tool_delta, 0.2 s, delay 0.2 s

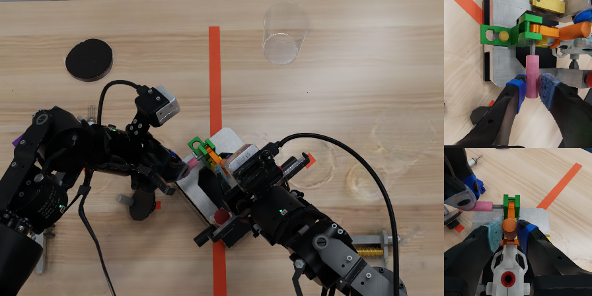R 3 691 196, -56 49 67, 76 -1 65, 14. L -58 708 195, 65 76 3, 58 -47 -66, 11. Camera 816, 0 95 30, 100 0 0

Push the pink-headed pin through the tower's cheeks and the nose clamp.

R500500500500500500486 L508502502498502501489
